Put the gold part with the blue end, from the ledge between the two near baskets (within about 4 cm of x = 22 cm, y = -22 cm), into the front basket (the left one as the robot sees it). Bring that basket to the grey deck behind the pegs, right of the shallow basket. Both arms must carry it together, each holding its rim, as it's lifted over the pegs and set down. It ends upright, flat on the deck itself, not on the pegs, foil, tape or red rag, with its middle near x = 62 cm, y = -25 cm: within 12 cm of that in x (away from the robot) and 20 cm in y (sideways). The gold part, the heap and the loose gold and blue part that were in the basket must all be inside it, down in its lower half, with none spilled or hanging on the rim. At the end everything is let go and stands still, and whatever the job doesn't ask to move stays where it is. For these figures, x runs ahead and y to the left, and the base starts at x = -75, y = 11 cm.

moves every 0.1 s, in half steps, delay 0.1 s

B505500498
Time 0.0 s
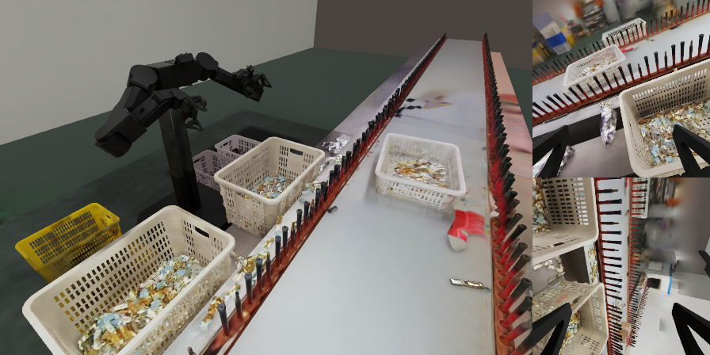C534 R435609517576537447530407479099e340615497 L498605605577530443436533431099e484624697

B510500499
B515500500
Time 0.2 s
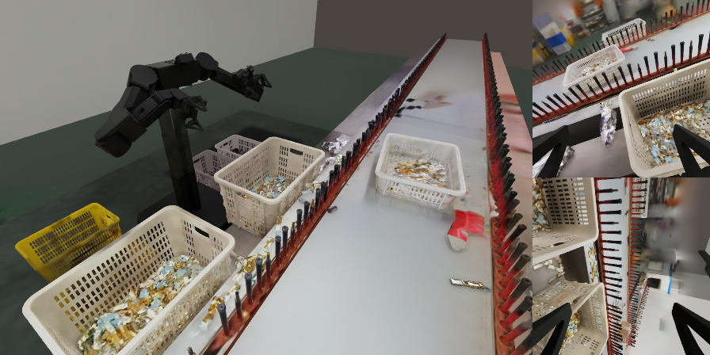C534 R435609517576537447530407479099e340615497 L499605605577530443436533431099e485624697

B519500500
B520500501
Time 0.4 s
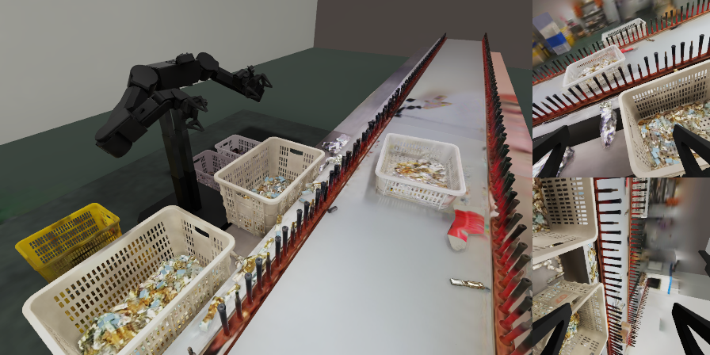C534 R437609516576537447530407479099e341615496 L500605604577530443436533431099e486624696

B520500501
B520500501
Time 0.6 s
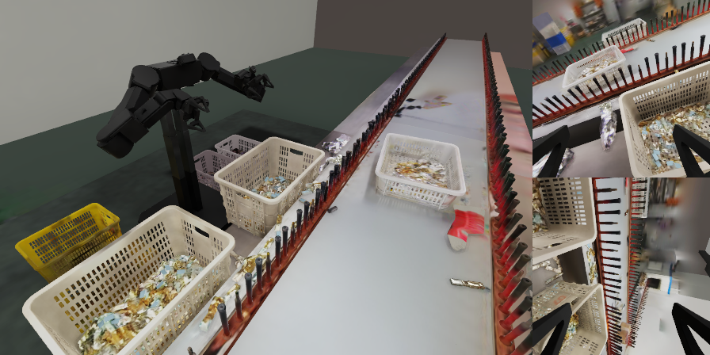C534 R439609514576537447530407479099e343615494 L502605603577530443436533431099e488624694

B520500501
B520500501
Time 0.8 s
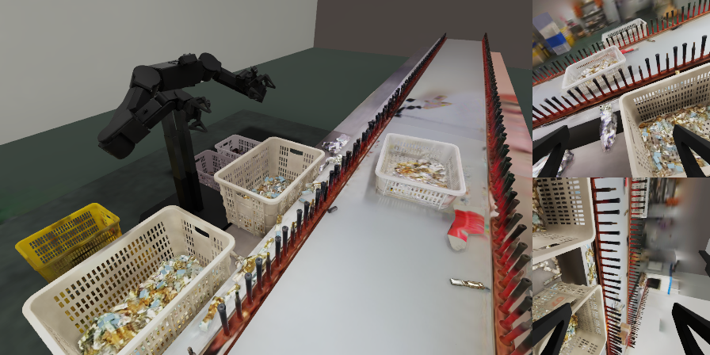C534 R441609513576537447530407479099e345615493 L504605601577530443436533431099e490624693

B520500501
B520500501
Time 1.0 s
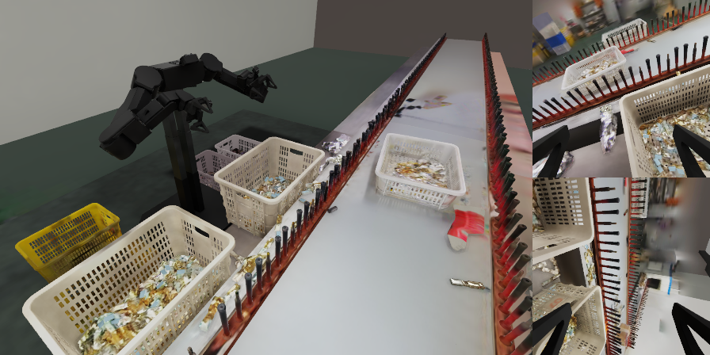C534 R443609512576537447530407479099e347615491 L506605600577530443436533431099e492624692

B520500501
B520500501
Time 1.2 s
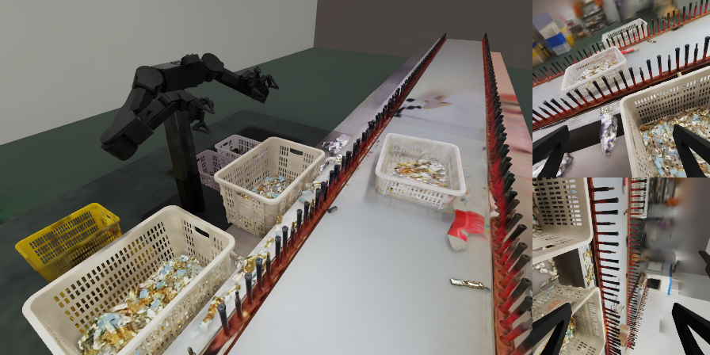C534 R445609510576537447530407479099e349615490 L508605599577530443436533431099e494624690

B520500501
B520500501
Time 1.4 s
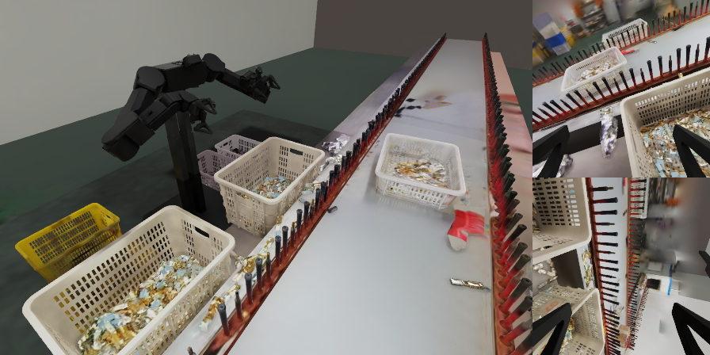C534 R447609508576537447530407479099e352615488 L510605597577530443436533430099e496624689

B520500501
B520500501
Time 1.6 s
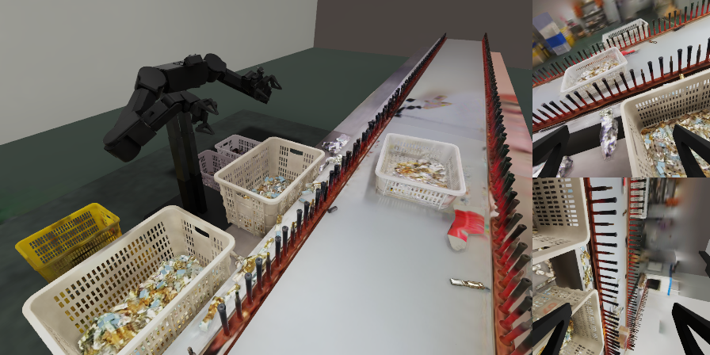C534 R449609507576537447530407479099e353615487 L512605596577530443436533430099e498624688

B520501501
B520501501
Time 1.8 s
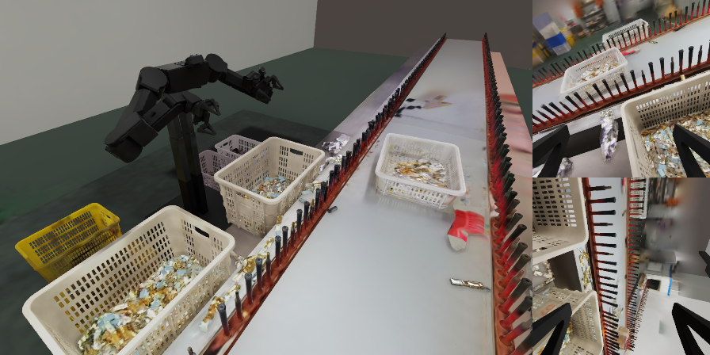C534 R451609506576537447530407479099e355615486 L514605595577530443436533430099e500624686

B520501502
B520501502
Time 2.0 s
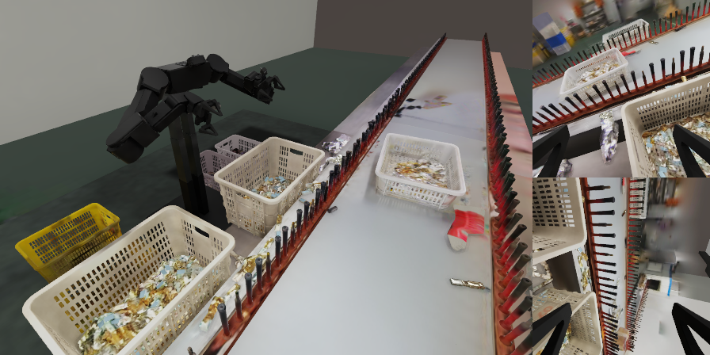C534 R454609504576537447530407479099e358615484 L516605593577530443436533430099e502624685

B520501501
B520501501
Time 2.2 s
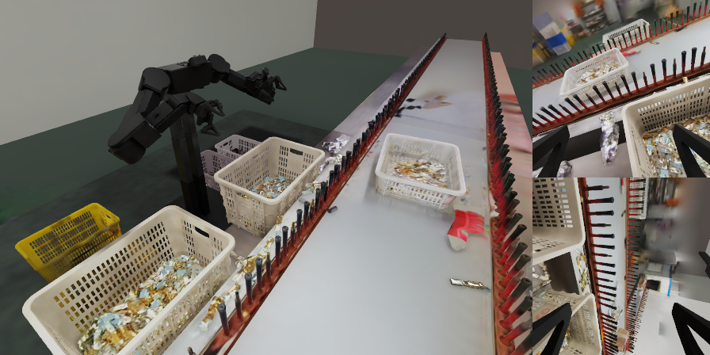C534 R456609503577537447530407479099e360615483 L519605592577530444436533430099e504624683

B520501501
B520501501
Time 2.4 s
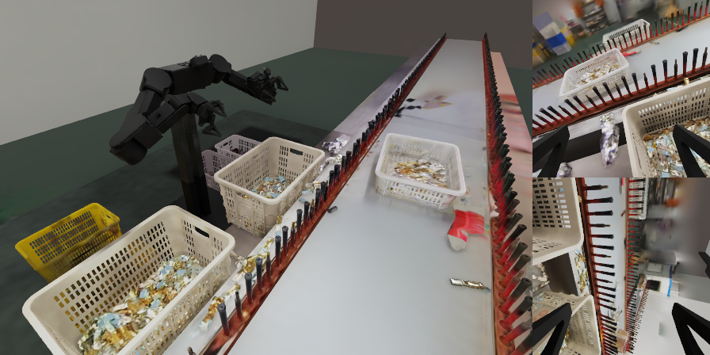C534 R457609502577537447530407479099e362615482 L520605591577530444436533430099e505624682

B521501501
B521501501
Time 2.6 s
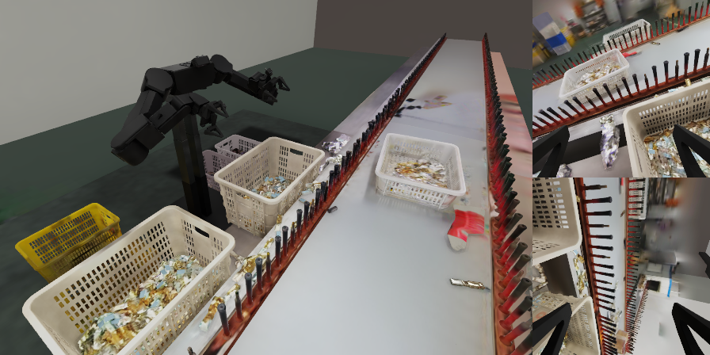C534 R459609501577537447530407479099e364615480 L522605590577530444436533430099e507624681

B521501502
B520501502
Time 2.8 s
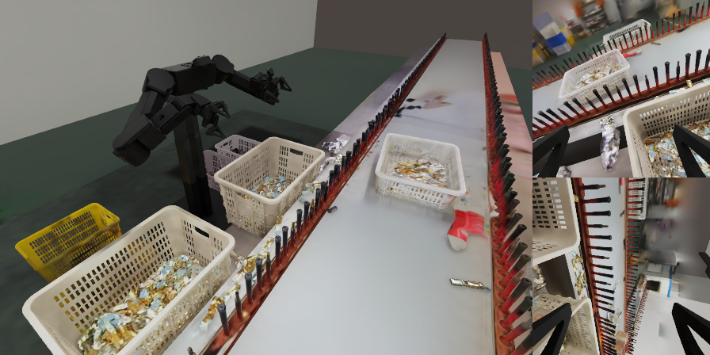C534 R462609499577537447530407479099e366615479 L524605588577530444436533430099e509624680

B520501501
B520501501
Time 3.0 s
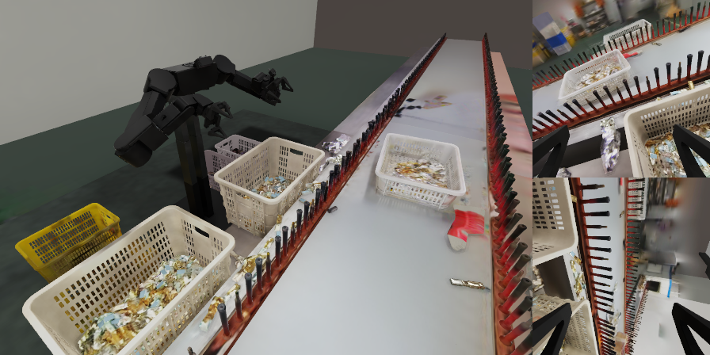C534 R464609498577537448530407479099e368615477 L526605587577530444437533430099e511624679

B520501501
B520501501
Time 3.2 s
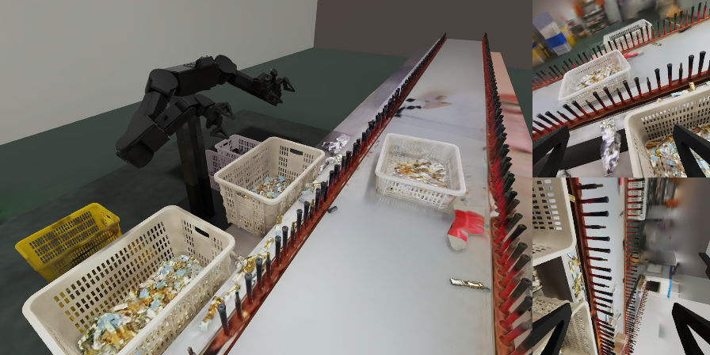C534 R466609497577537448530407479099e371615476 L528605586577530444437533430099e513624677

B520501501
B520501501
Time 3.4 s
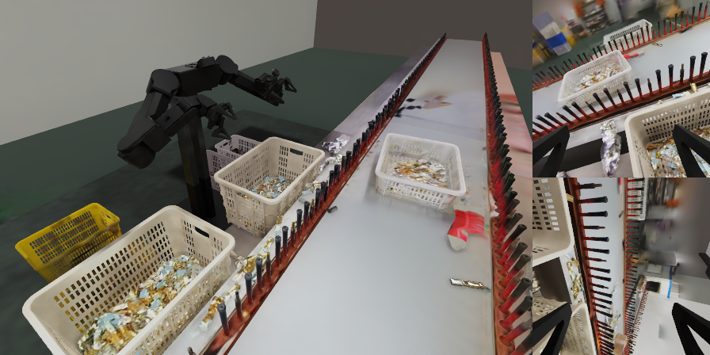C534 R468609495577537448530407479099e373615474 L530605585577530444437533430099e515624676

B520501501
B520501502
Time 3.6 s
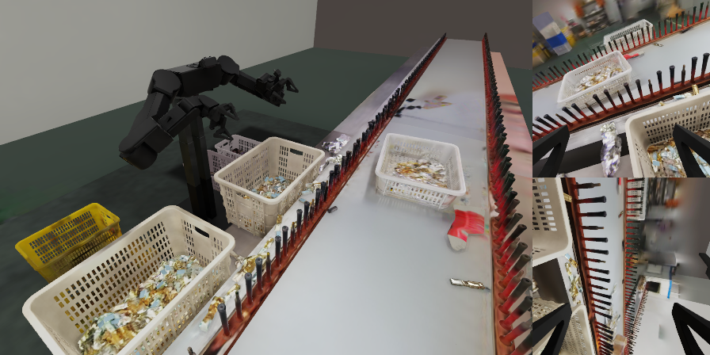C534 R470609494577537448530407479099e375615473 L532605583577530444437533430099e517624675

B520501502
B520501501
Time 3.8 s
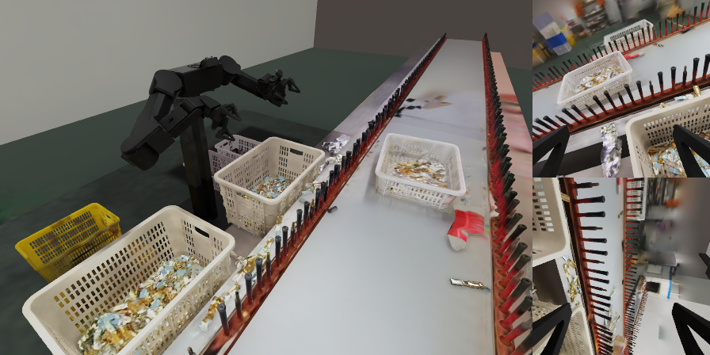C534 R472609493577537448530407479099e377615472 L534605582577530444437533430099e519624674

B520501501
B520501501
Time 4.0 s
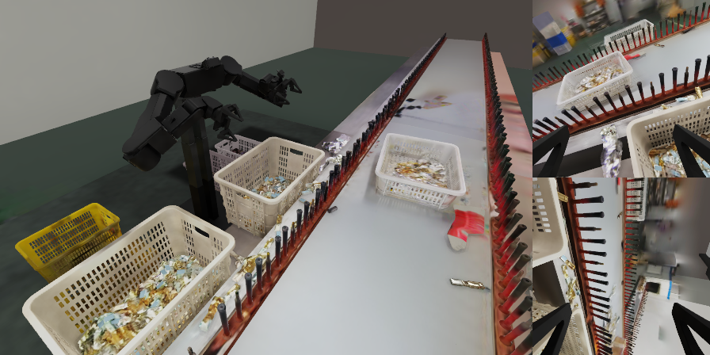C534 R475609492577537448530407479099e379615470 L537605581578530444437533430099e521624672

B520501501
B520502501
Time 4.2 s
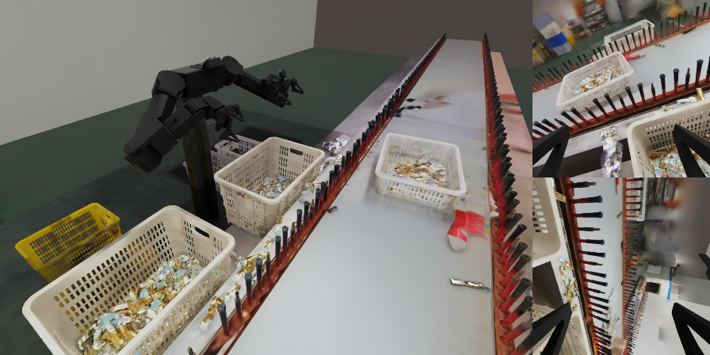C534 R477609490577537448530407479099e381615469 L539605580578530444437533430099e523624671

B520502501
B520502501
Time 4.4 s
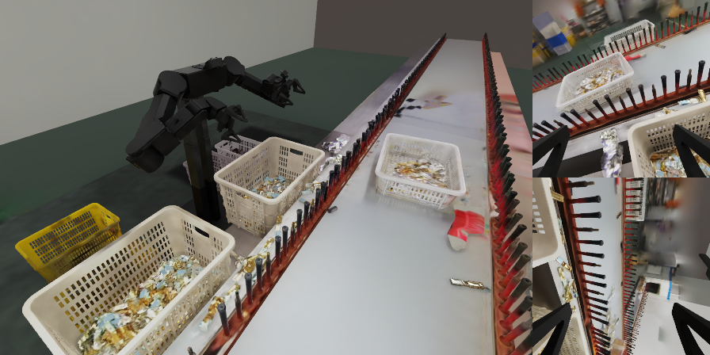C534 R479609489577537448530407479099e383615467 L541605578578530444437533430099e525624670

B520501502
B520501502
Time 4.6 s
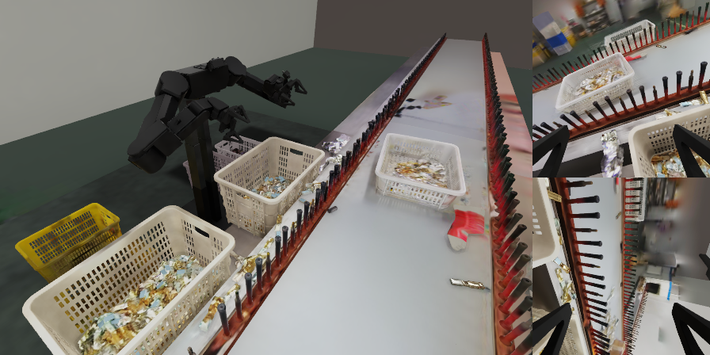C534 R481609488577537448530407479099e386615466 L543605577578530444437533430099e527624669

B521501502
B521501501
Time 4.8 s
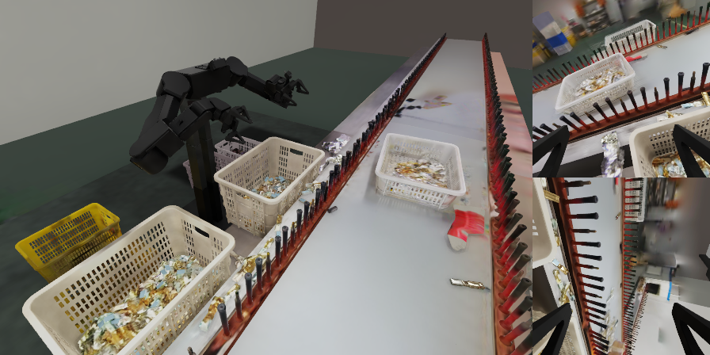C534 R484609486577537448530407479099e389615464 L545605576578530445437533429099e530624667

B521501501
B520501501
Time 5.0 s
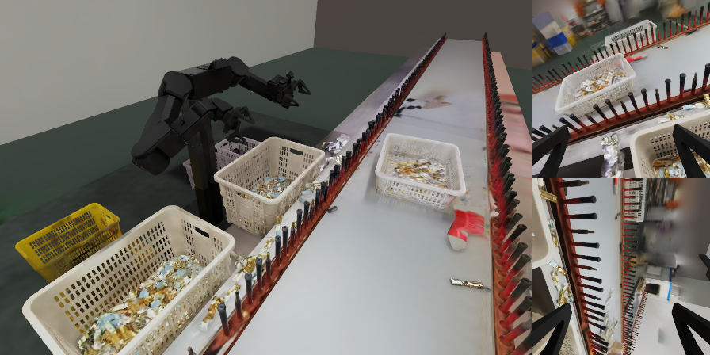C534 R485609485577537448530407479099e390615463 L547605575578530445437533429099e531624666

B520501501
B520501501
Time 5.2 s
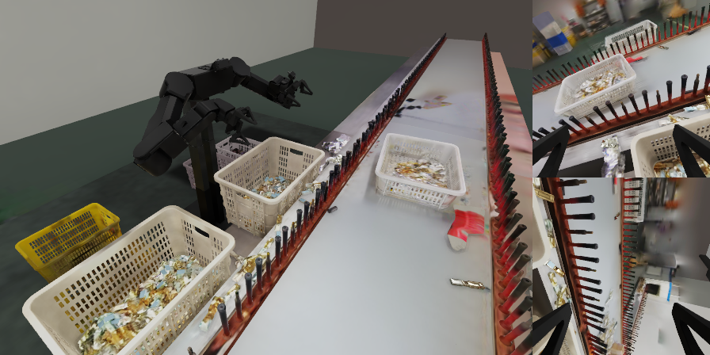C534 R488609484577537448530407479099e392615462 L549605574578530445437533429099e533624665

B520501501
B520501501
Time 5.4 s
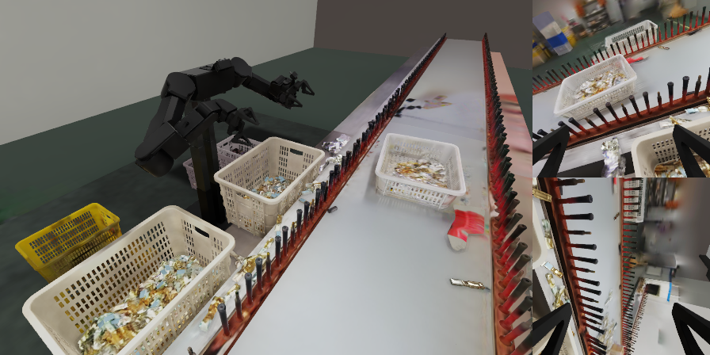C534 R490609483577537448530407479099e394615461 L551605572578530445437533429099e535624664

B520501501
B520501501
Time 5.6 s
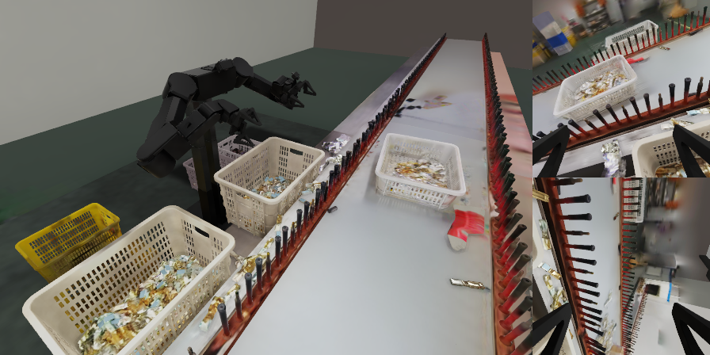C534 R492609481577537448531407479099e397615459 L553605571578530445437533429099e537624662

B520501501
B515501501
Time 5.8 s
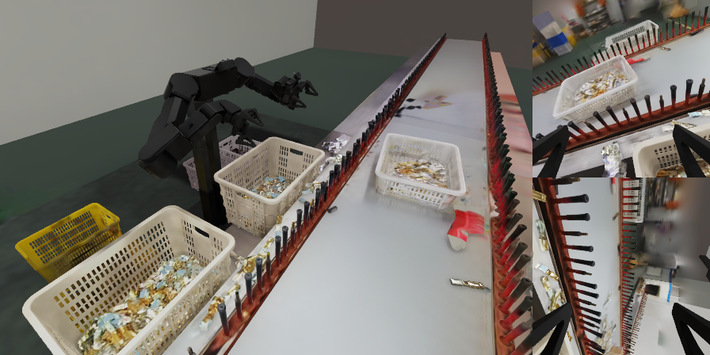C534 R494609480577537449531407479099e399615458 L555605570578530445437533429099e539624661

B510501501
B506501501
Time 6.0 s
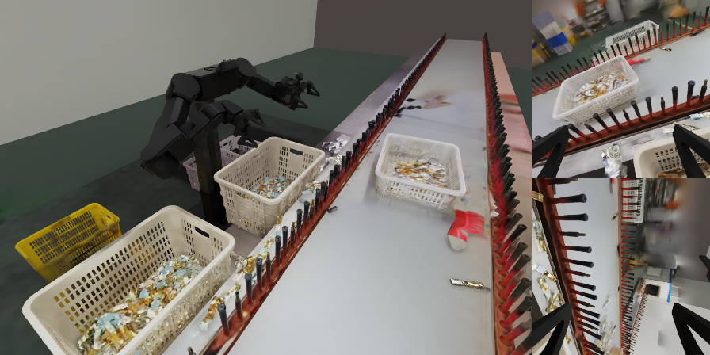C534 R496609479577537449531407479099e401615457 L557605569578530445438533429099e541624660

hold
hold
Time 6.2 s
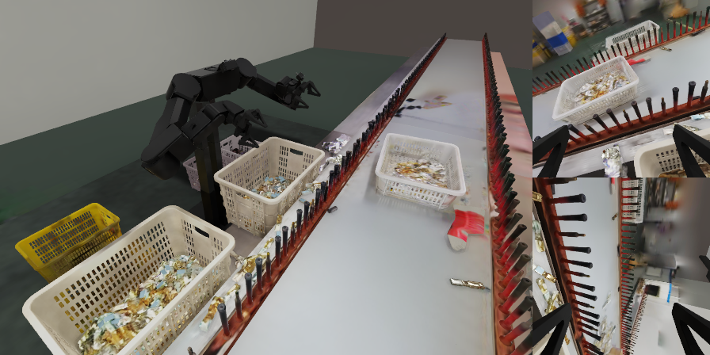C534 R496609479577537449531407479099e401615456 L558605568578530445438533429099e541624660

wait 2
R501504497501498502500
R503508493503498505500
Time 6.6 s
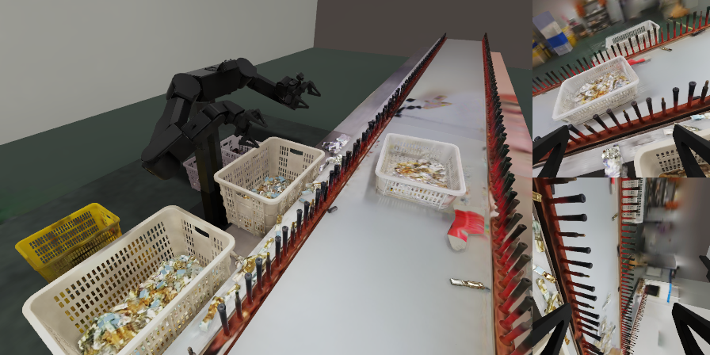C534 R497609479578537450531407479099e401615456 L558605568578530445438533429099e541624660

R507534474512490521492
R512556453518484534492e469452490
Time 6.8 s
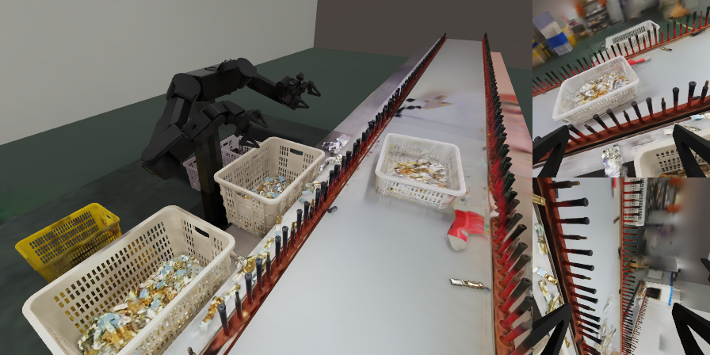C534 R498611480579541454535409478097e401615456 L558605568578530445438533429099e541624660

R513570419522486543487e478446488
R519574413525482548491
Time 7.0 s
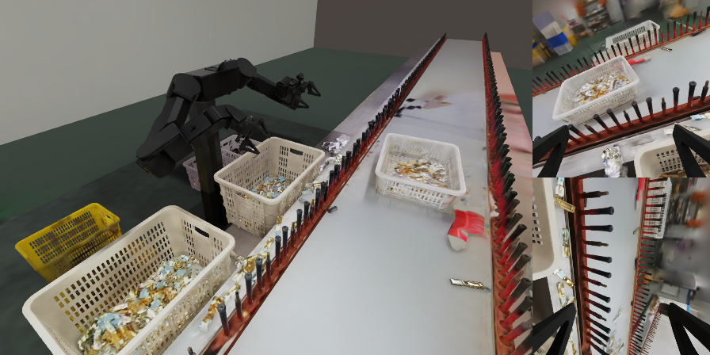C534 R498620477576556466551417476089e398611455 L558605569578530445438533429099e541624660

R523578405528484549486
R527578407529482548490
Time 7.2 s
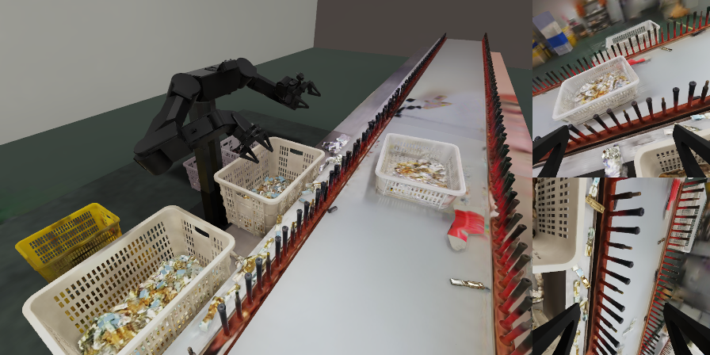C534 R499629470566572479568431476079e399607454 L558605569578530445438533429099e541624660

R532576414529482548486
R534578417531484549491
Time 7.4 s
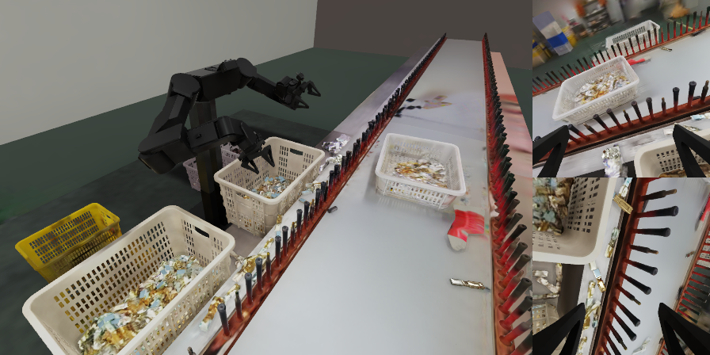C534 R500638463552585493582448478069e405606454 L558605569578530445438533429099e541624660

R534578422532484548486
R538576434534484544491e636360503
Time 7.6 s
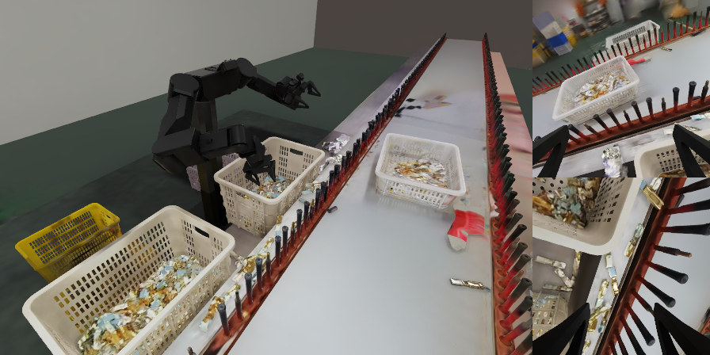C534 R503649456536593505592466481060e416605453 L558605569578530445438533429099e541624660

R517572443521482539492e628358511
R504588427506486537500e630408529
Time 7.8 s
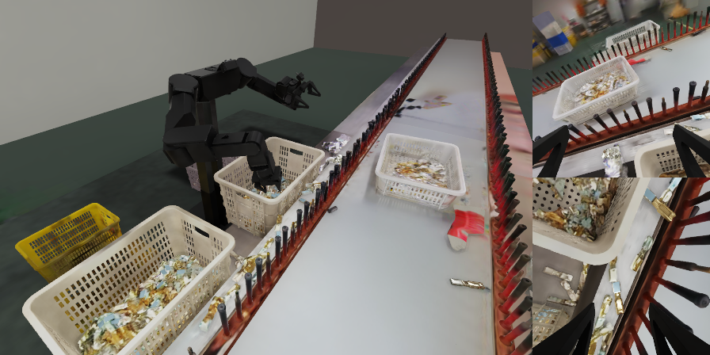C534 R507655454525594521596478484052e428596454 L558605569578530445438533429099e541624660

R497608449501494526500e599484530
R498610468496504512500
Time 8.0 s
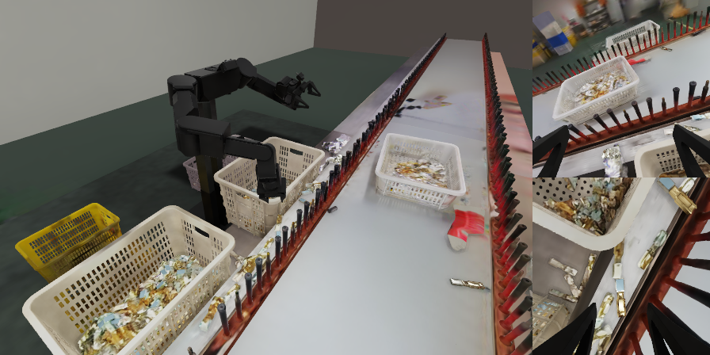C534 R509665448514596523599488490049e439589456 L558605569578530445438533429099e541624660

R498594487502506503500
R493592486501506504500
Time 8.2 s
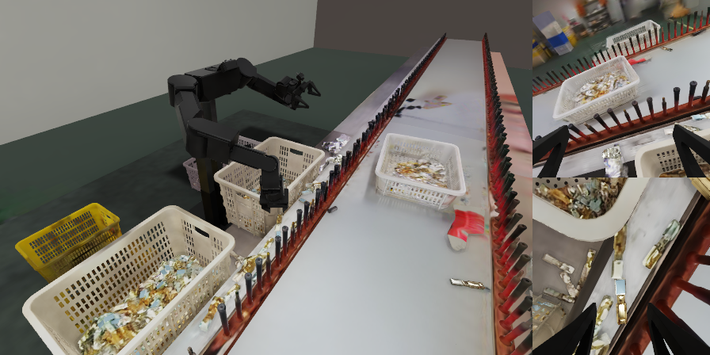C534 R510675446513596523599489490049e445592458 L558605569578530445438533429099e541624660

R501566494
R503544498
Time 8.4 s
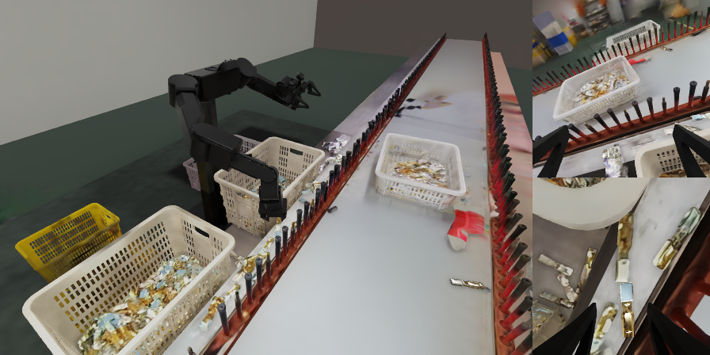C534 R509684445512596523599490489049e447597460 L558605569578530445438533429099e541624660

R504520495
R501508494
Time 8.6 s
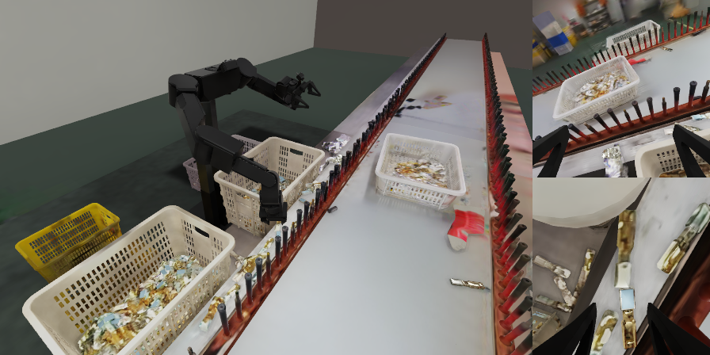C534 R509687445512596523599490489049e449599461 L558605569578530445438533429099e541624660

R499502496
hold
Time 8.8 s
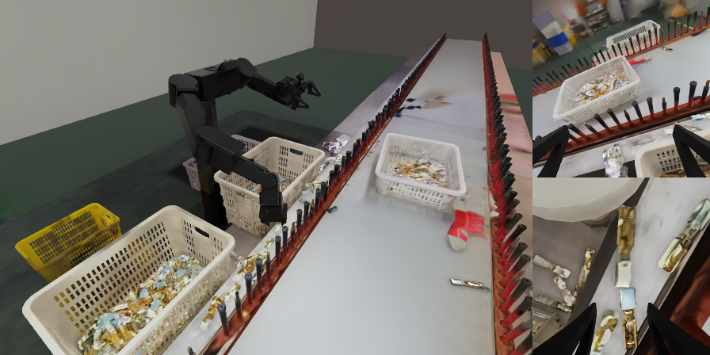C534 R509688445512597523599491488049e449600461 L558605569578530445438533429099e541624660

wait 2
R502508496
R504512495
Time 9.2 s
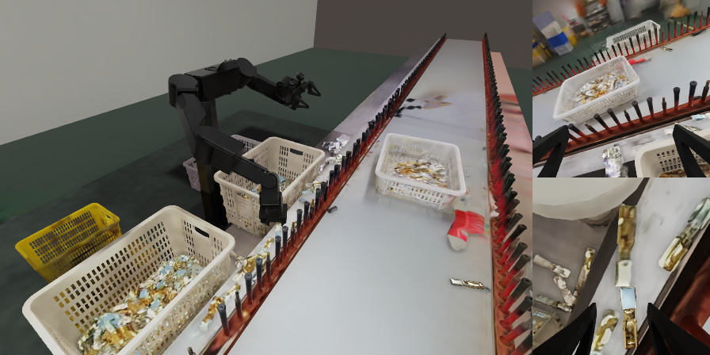C534 R509688444512597523599490488049e450600461 L558605569578530445438533429099e541624660

R501514494
R500514493499500503500
